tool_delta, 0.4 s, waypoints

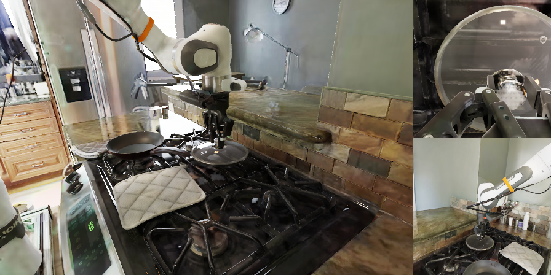R 24 304 707, -1 100 0, -55 0 84, 40. Camera 422, -1 38 93, 100 4 0

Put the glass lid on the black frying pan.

R549549421500500500461
